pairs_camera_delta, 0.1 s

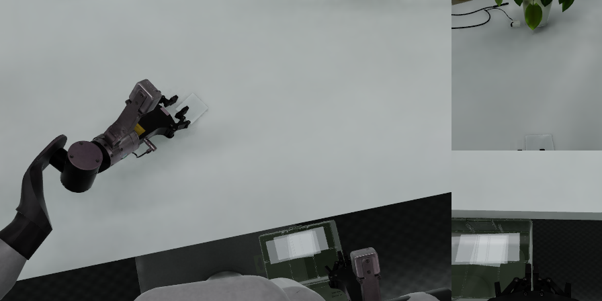R 237 215 1106, -14 -56 82, 98 -20 3, 1. L -99 -88 1104, 59 -46 66, 70 70 -14, 25. Camera 1109, 0 -17 -99

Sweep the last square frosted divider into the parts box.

R: position x=+0 y=+0 z=+0 grip=-1 | L: position x=+1 y=+1 z=+2 rotation rx=-0.1 ry=+0.1 rz=-0.3 grip=+1
